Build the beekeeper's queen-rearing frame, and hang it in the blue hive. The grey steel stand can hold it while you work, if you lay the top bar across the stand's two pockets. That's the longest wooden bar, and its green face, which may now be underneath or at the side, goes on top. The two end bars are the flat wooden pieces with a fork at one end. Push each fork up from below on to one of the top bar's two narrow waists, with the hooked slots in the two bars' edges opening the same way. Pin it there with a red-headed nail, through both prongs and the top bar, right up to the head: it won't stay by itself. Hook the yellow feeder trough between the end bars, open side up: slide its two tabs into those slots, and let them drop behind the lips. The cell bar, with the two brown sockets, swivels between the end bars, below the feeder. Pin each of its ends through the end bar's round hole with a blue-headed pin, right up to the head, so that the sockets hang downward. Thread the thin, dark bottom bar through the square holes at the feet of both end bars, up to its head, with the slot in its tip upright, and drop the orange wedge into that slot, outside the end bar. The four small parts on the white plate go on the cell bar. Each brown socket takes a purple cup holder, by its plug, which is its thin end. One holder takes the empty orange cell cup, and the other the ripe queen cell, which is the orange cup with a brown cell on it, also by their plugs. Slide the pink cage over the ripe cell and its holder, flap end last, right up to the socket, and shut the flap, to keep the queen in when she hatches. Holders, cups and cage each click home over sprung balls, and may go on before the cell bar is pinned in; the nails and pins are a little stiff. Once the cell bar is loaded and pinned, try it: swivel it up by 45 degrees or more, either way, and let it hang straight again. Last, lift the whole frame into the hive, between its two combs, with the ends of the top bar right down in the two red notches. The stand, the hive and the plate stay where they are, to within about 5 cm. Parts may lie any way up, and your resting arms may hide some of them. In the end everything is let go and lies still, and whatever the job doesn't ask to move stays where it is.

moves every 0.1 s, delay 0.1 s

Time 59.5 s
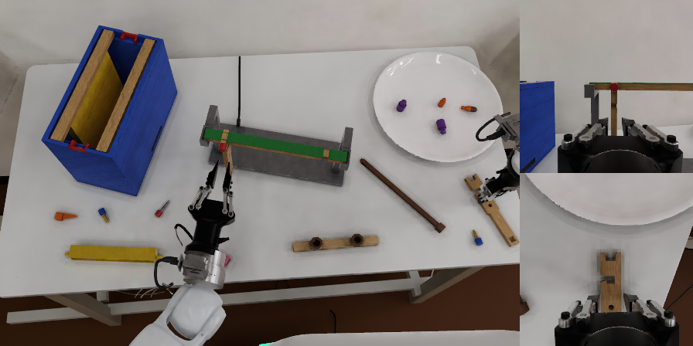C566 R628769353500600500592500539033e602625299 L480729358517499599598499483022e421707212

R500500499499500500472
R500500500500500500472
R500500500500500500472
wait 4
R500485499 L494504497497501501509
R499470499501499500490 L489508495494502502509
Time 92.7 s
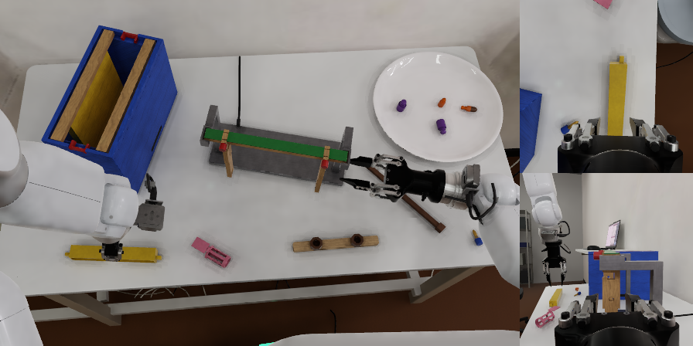C566 R540731354402500519519500598041e610680266 L422755320476597501500501400046e424595296

L493503500499503502500
L496502501
L499501502
hold
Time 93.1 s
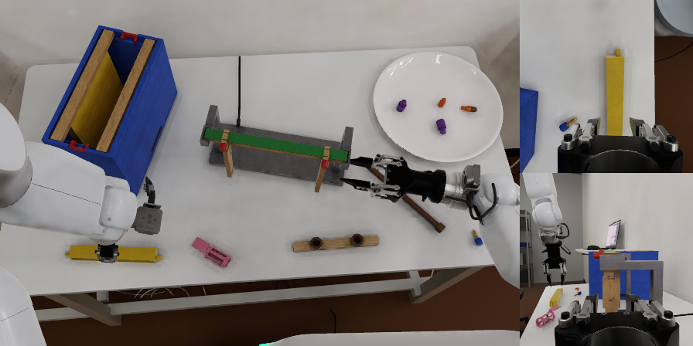C566 R540731354402500519519500598041e610680266 L420756319474597500497500400046e425596297

hold
hold
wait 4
L498511500
L497519499
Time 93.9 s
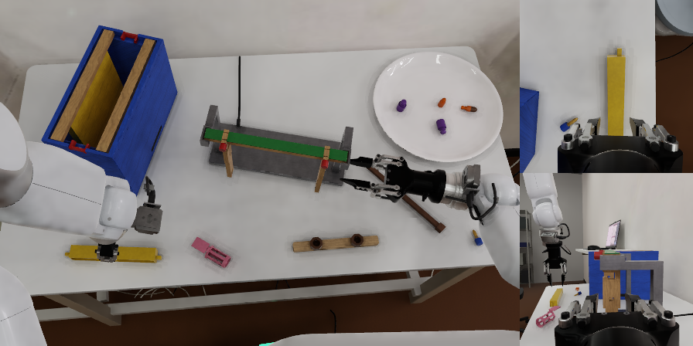C566 R540731354402500518518500598041e610680266 L420756320474597501497500400046e425597298

L497518498501499500500
L498514501
L497513500
L497511500
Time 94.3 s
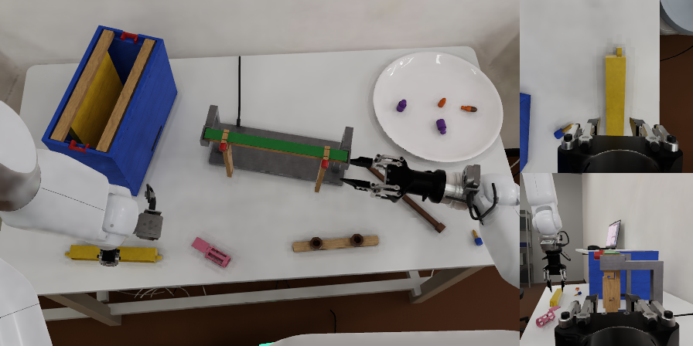C566 R540731354402500518518500598041e610680266 L419763319474597501497500400046e424602299

L498509500
L499505501
L499505501
L499506502
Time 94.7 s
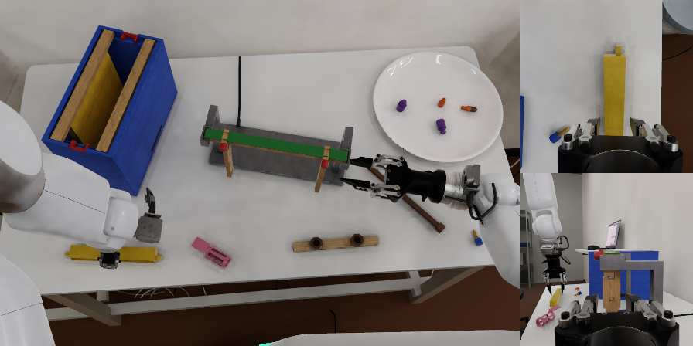C566 R540731354402500518518500598041e610680266 L418766319474597501497500400046e424606300

L498507501
L498507501
L499504501
hold
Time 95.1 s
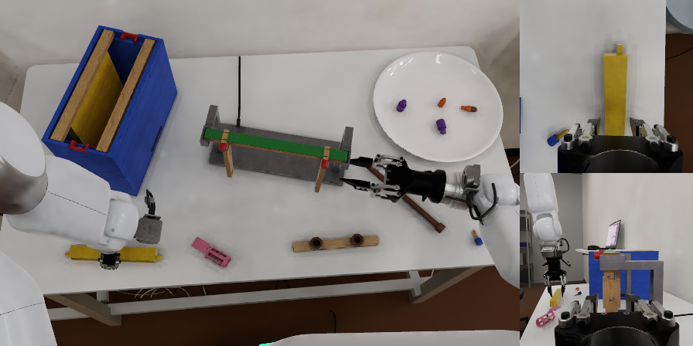C566 R540731354402500518518500598041e610680266 L417769319474597501497500400046e424608301

hold
hold
hold
L500500501500500500460
L500500501500500500460
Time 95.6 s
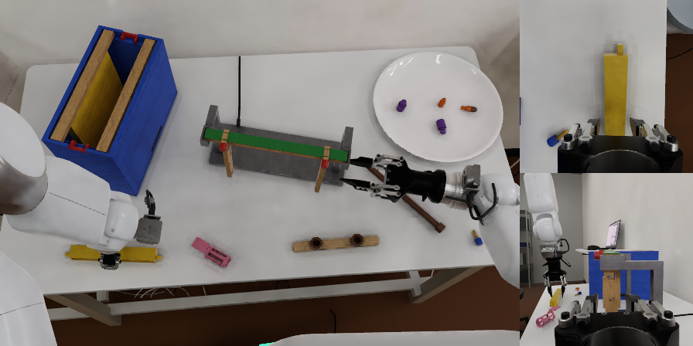C566 R540731354402500518518500598041e610680266 L417769319474597501498501400040e424608301

L500500500500500500467
L500500499500500500474
L500500499500500500474
L500500499500500500474
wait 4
R498500496499502498460 L500485500
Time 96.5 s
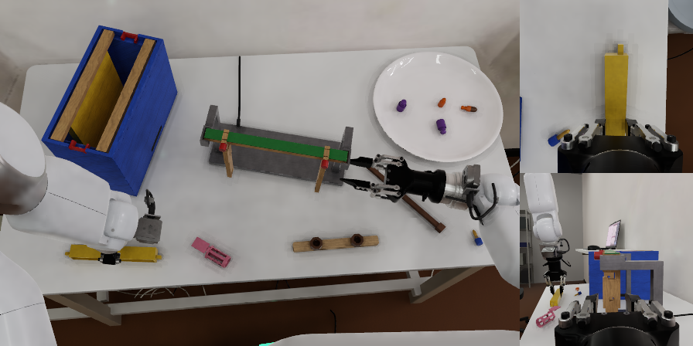C566 R540731354402500518518500598041e611680265 L417769319474597502498501400028e424607301

R495500491498503496460 L501470500500499499490
R498500489498501497471 L500475502
R499501489498501497491 L509486501499494494490
R496501490498503495500 L517490499497488488490
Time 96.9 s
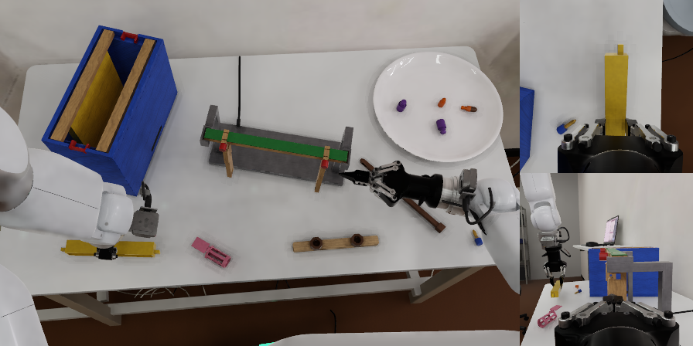C566 R538730352402504521521501598000e616678260 L419761319477597500500500400028e422600298

R494500485497503495500 L520489507499486486490
R496500484497503495500 L520490509500486487490
R496501484497502494500 L521491506499486487490
R495500485498502494500 L521491507499486486490
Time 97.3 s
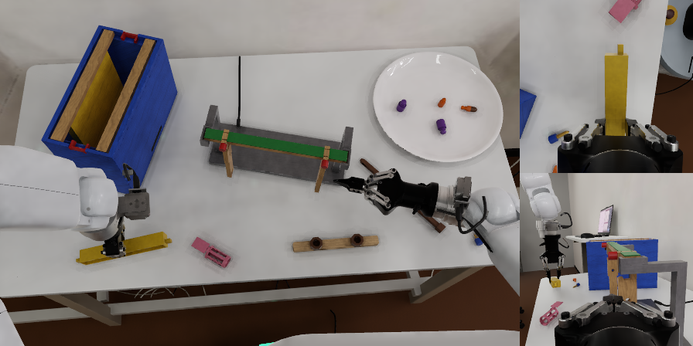C566 R534731347404512525526503597000e623673254 L427758319496600495519496402028e413598293

R495499486498503495500e513490482 L519492508499486486490
R495500485497503495500e512490482 L519492507499486487490
R494499486497503495500 L520491506499487487490e474508484
R494498486498503495500 L521491506499487486490e473510483
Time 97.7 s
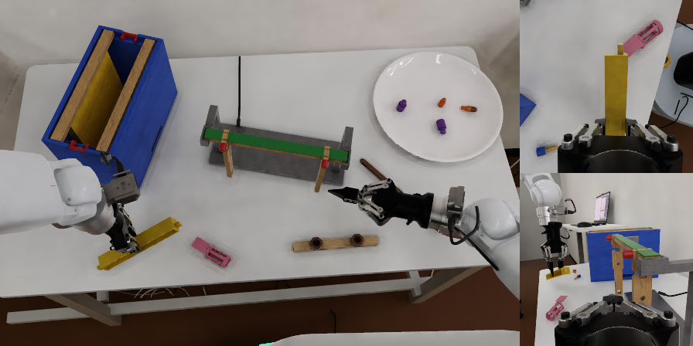C566 R531731342406520529530505595000e628669248 L436754320517598494537488408028e404599287

R494498486498503495500 L521492506499486486490
R495500485497503495500 L520493505499486487490
R495500486497503495500 L520493504499486487490
R495500487497502495500 L520492504498486486490
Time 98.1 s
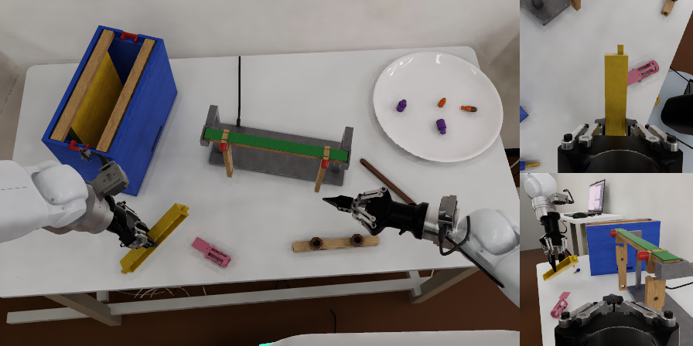C566 R529730337410528533535506593000e633664244 L445751322537593499552478417028e395603280

R495498489498502495500 L521492503498487486490
R495497491498503495500 L520493504499487486490
R496497492497503495500 L520493503498486486490e481518483
R496497493497503495500 L521493502498486486490e482519483
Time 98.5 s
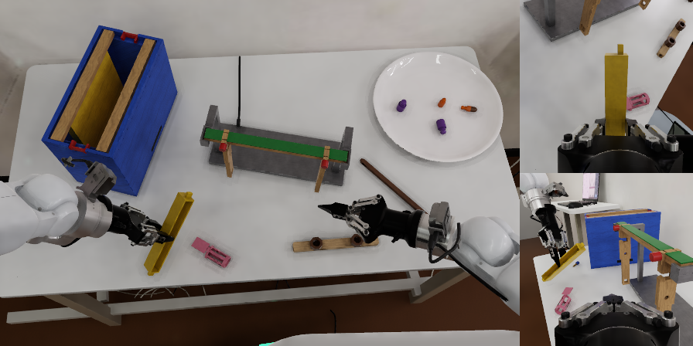C566 R526729334413535535539506592000e635660241 L453748324555583507561465429028e388609275

R497496496498503495500 L522492502498487486490
R497495497498503495500 L522492502498487486490
R498493500498503495500 L521492502498486486490
R499491502498503495500 L521493501498486486490
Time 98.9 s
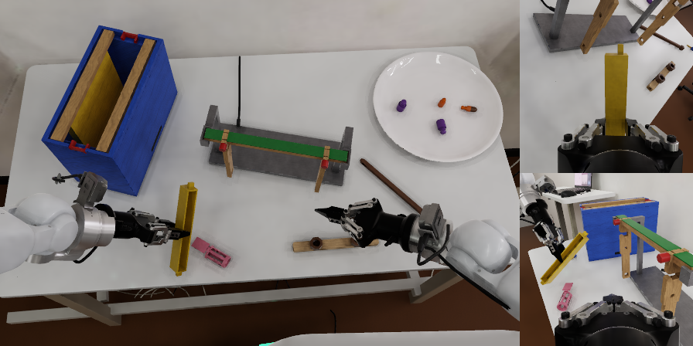C566 R525729332418543537544507590000e637657240 L462744326569571518566450443028e383616269

R500490505498503495500 L521493501498487486490
R500489506499503495500 L522493501498487487490
R500488509499503495500 L522492501498487487490e492521490
R500488509498503496500 L522492501498487486490e493523490
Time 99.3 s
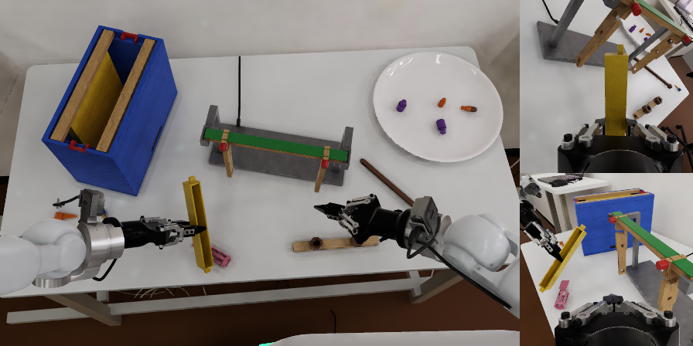C566 R524726333423551539548506587000e638654241 L471741327576557531564436457028e380623265

R501487512499503496500 L521493502498486485490
R501487513499503495500 L522493501498487486490
R501486514498503495500 L522493500498487486490
R500485514498503496500 L522492500498487486490
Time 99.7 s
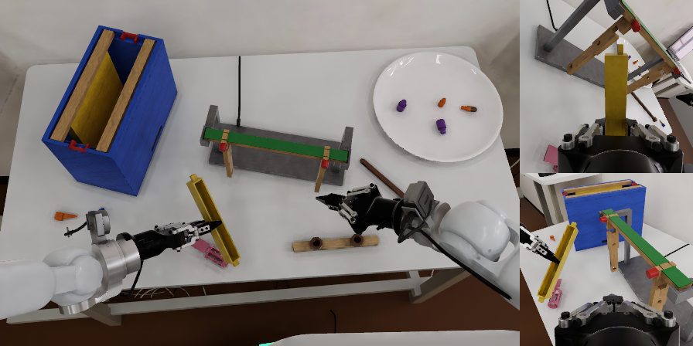C566 R525723336429558540552506585000e637654243 L479738329578541547557423472028e379632263

R500485516499503496500 L523493502498488486490
R500486515499503496500 L523493505498488486490
R499486516499503496500 L522493511498487486490
R498487516499503496500 L521492514498487486490e508533501
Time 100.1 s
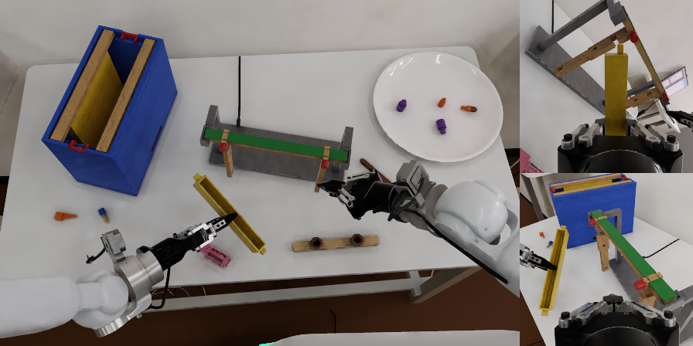C566 R526719341435565541556505582000e636655247 L487735332574527561545412484028e381641265

R496487518499503496500 L521492519498487486490e510535500
R495488518499503496500 L519493522498486486490
R495489521499503496500e494492526 L520492523499487486490
R494491521499503496500e496476533 L520493522499487486490
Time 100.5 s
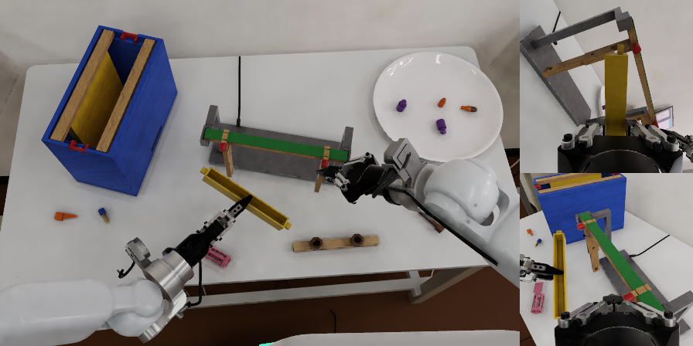C566 R525716347442570541560504580000e633656253 L495731340565514575528404493028e385655266

R497492521499503495500 L517494522499488487490e515543489
R497492519500502496500 L515495518499490490490e512541483
R497494516500501497500 L508497516499490492490
R499497509e498482515 L506498509500495495490
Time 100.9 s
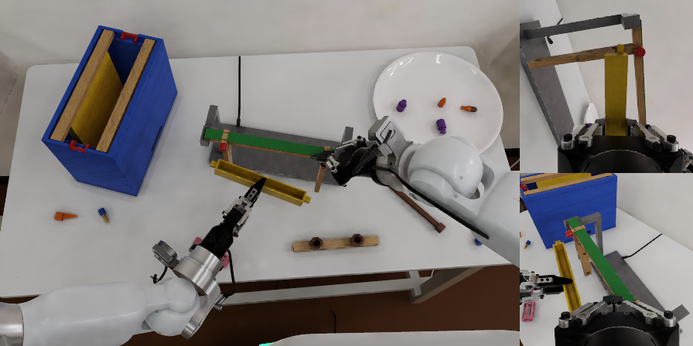C566 R522714354447574541563502577000e631649264 L501728348554505584513401498028e391669263

R500497508500501498500 L505498507500496496490
R501497509 L503499509499495496490e506522485
R499497509500501499500 L507497507500496495490e507525481
R499499506e497485511 L503500507499496496490
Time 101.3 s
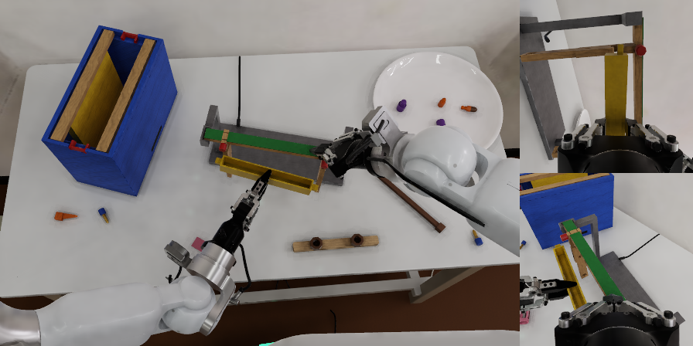C566 R522713356449575542564501577000e630645268 L504727351548502587506400499028e394676261

R500499506500501498500e498482511 L503500507499496497490
R502498508 L504498507500496496490e509518487
R499497507500501499500 L505499506500496496490e510521483
R500499504 L501502505499497498490
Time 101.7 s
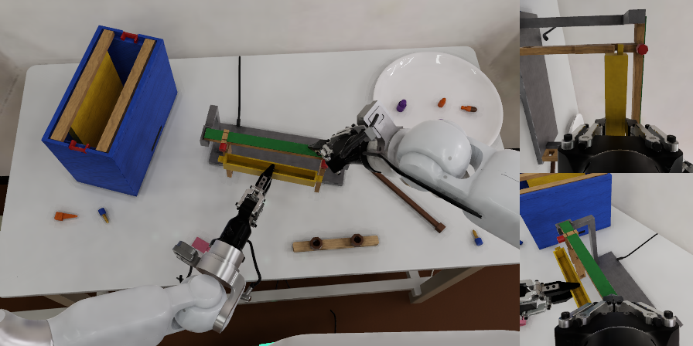C566 R521713358450576542565500576000e629640272 L505726353544500590501400499028e397683257

R500499503e499487506 L500500503
R501499502e499487505 Le501503496
R503498503
R502498503
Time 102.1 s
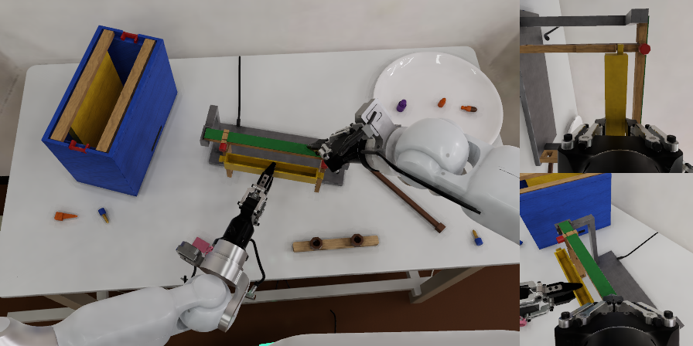C566 R521713358451577541565501576000e628638273 L506726354543499591500400499028e399686254

R502500502
R502501501
hold
hold
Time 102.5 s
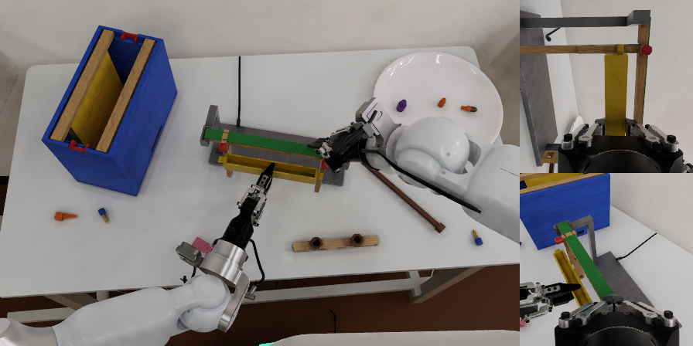C566 R521713359451576541565501576000e628638273 L505727354542500591500400500028e399686254

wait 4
R500502500
R500505500
R500508499
R500509499e498487506
R499506498e498487507
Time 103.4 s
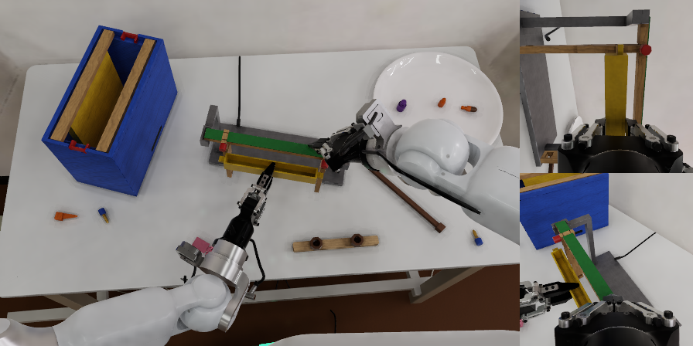C566 R521714359450576542565501576000e628637273 L505726354542500591500400500028e399686254

R502501500
hold
R500502499
R500503499
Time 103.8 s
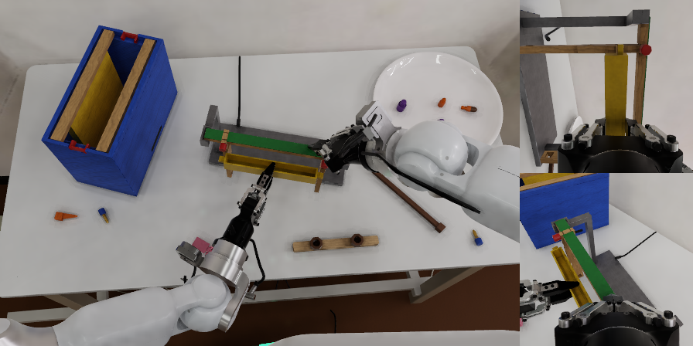C566 R521715359451576542565500576000e628634274 L505726354542500591500400500028e399686254

R500503499
R500503499
R500503498
R500503498
R500503498
R500503498
R500502498
R500502497
R500501497
R500501498
R500502498
R500502498
R500502497
R500502498
R500502498 L501499503
R500502498 L503498505500500499490
R500502498 L502497504
R500501498 L500498505e502507492
R500501498 L500499506e503508491
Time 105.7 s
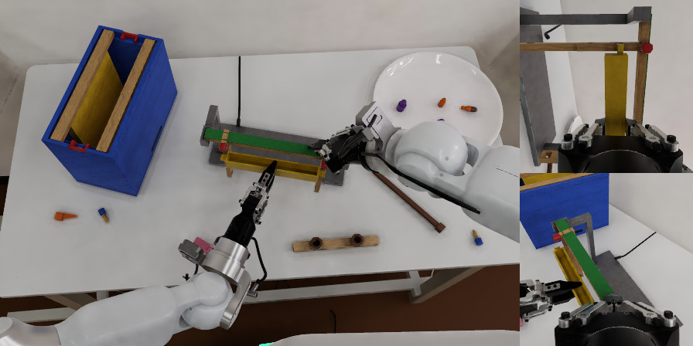C566 R521715359451576542565500576000e628634274 L506726356543499590499400500028e400687254

R500501498 L499501504
hold
hold
hold
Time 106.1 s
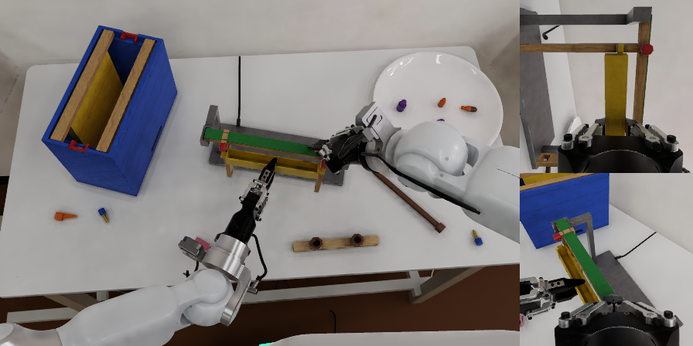C566 R521715359451576542565500576000e628634274 L506726357542499591499400500028e401688252

R500500499 L500499502
L500499504
L501500506
L501500506
L501500507e504507493
R500499499 L500500507e504508492
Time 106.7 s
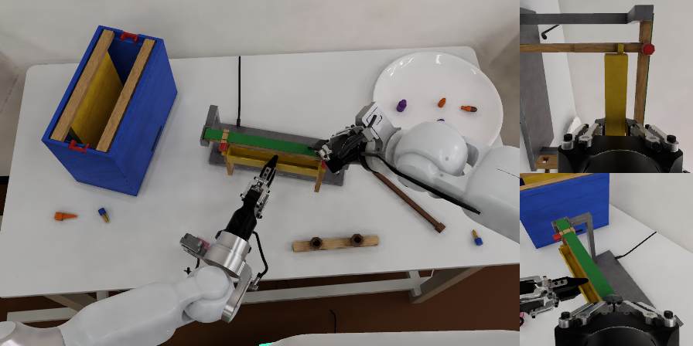C566 R521715359451576542565500576000e628634274 L507726359543499590499400499028e402689253

L499500508
L500500508
L501500508
L500500508e505505497
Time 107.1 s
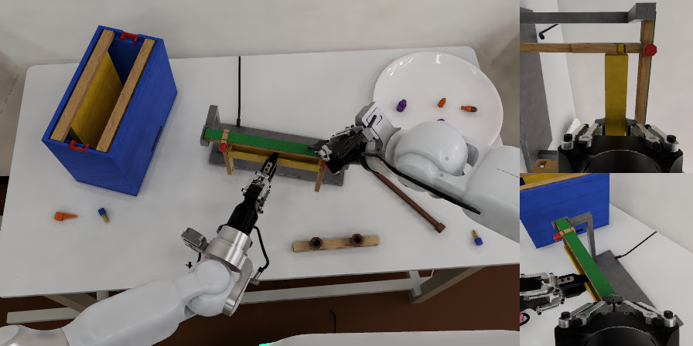C566 R521715359451576542565500576000e628634274 L507726361543499590499400499028e403691251

L500500506e503505495
L498500502
L499500501
L499500502
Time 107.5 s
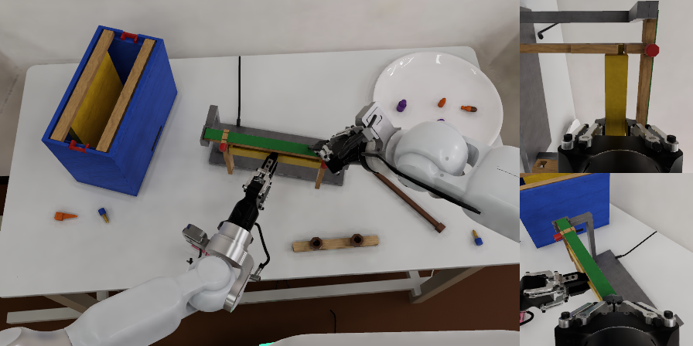C566 R521715359451576542565500576000e628634274 L508726363543499590499400500028e404692251

L498500502
L498500501
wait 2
L499501501
L499502501
L499503501
L500503500
L501502500e503505494
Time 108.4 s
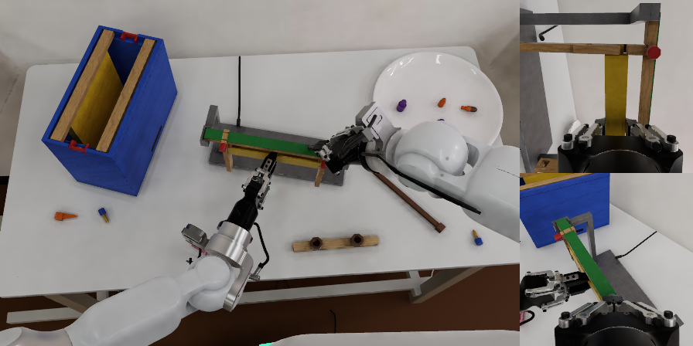C566 R521715359451576542565500576000e628634274 L507727363542499591499400500028e404692250

Le502504494
hold
hold
hold
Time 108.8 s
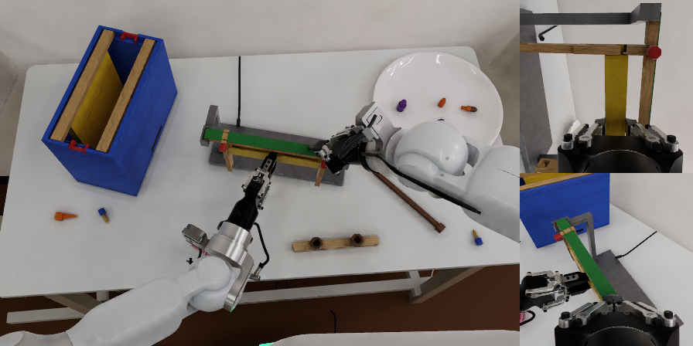C566 R521715359451576542565500576000e628634274 L507727363542499591499400499028e405693249

L501501499500500501514
L500501499500500501512
L500501499500500500509
R500500500
R500501500
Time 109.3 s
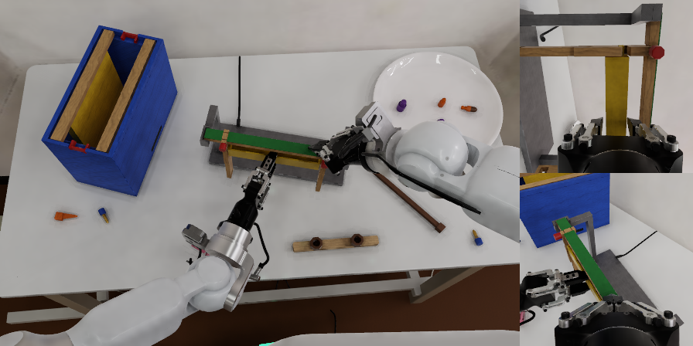C566 R522715358451576542565500576000e628634274 L507727363542499591500400499038e405693249

R500502501
R500502500
R500502500
R501502500
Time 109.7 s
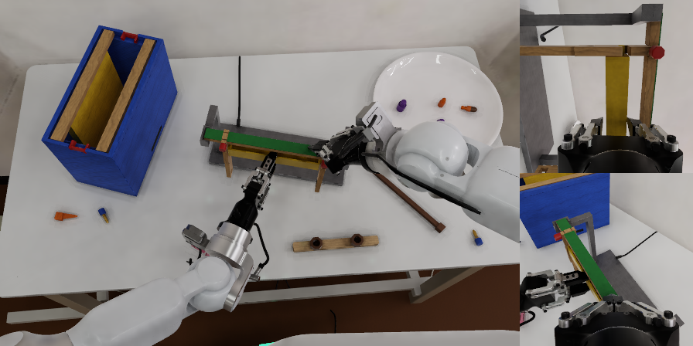C566 R521715359451576542565501576000e628634274 L507727363542499591500400499038e405693249

R501502500
R500502500
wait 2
R501501500
R501487499 L500500497
R500474499 L499500494
R498478487501494498538 L498500493
R498491474501489496538e505479495 L496501494
R500500474499491496531e503478497 L497501495e498503489
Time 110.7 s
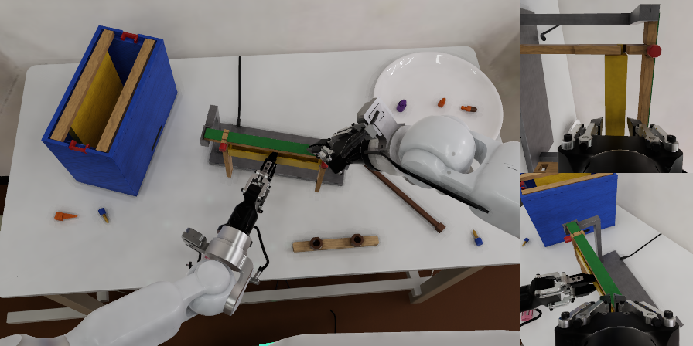C566 R521710353450578538561500580017e629631273 L507727361542499591499400499038e405694248

R500502477500490496511 L498501495e499504488
R499505473500488496500 L497501495
R499508473500490496500 L499500495
R499511475500490495500e499485502 L497500495
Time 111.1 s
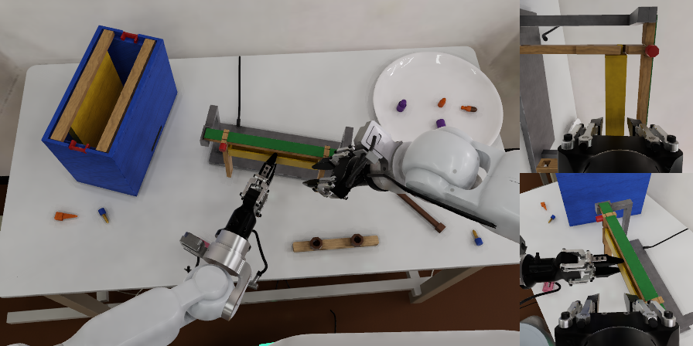C566 R521713342450582529547498588038e630626272 L506727359542499591499400499038e404694245

R499516472499487494500e496483507 L496501494
R499512481499490495500 L497501495e499503488
R498516486499490495500 L498501495e500505487
R499524484499487494500 L497501495
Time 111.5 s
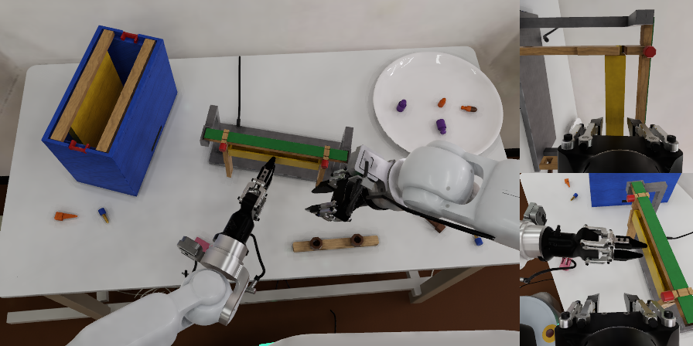C566 R522720332452586520534497594038e629622273 L505727357542499591500400499038e403695242

R499520488500491495500e487487517 L499500496
R499523493500492495500e483486522 L498500496
R500529495500489492500 L497500495
R500527496499490493500 L497500495e499502489
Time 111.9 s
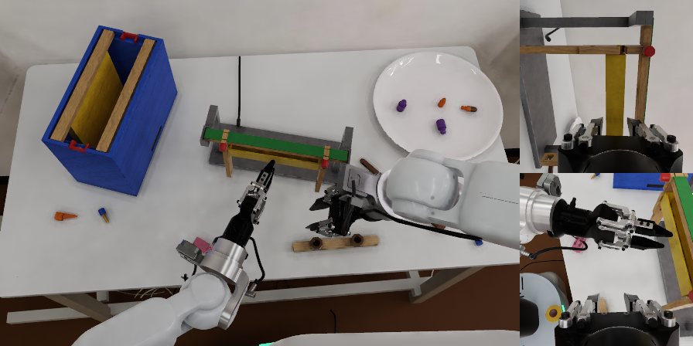C566 R522730327457590512520496598038e624619280 L505727355542499591499400499038e403695240

R498528496499490494500 L497501495e500503487
R500531497499490493500e474497527 L497502495
R500530496499491493500e472496527 L499500496
R499517499500494496500 L499500498
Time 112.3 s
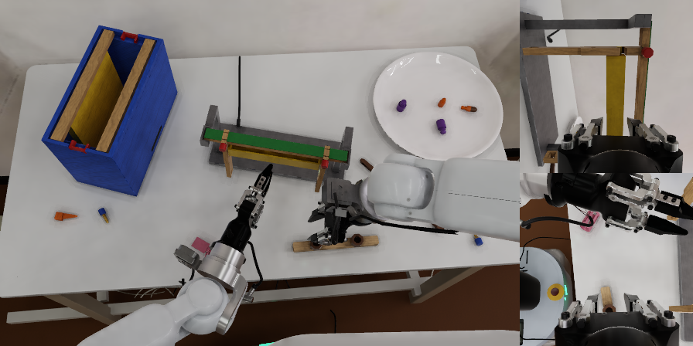C566 R523743325465594506506496600038e616619289 L504727353542499591499400499038e403696236

R498513500500495497500 L498501498
R499514500499495497500 L498501497e500502491
R498514499499495497500e480495515 L498500497e501503490
R499512500500496497500e481493514 L498501498
